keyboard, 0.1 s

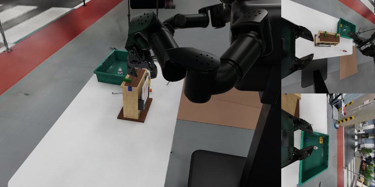R -54 652 1437, -74 64 19, 25 0 97, 56. L 14 554 1000, 12 86 49, 97 -1 -23, 59. Camera 837, 0 54 84, 100 0 0

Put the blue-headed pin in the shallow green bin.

esc
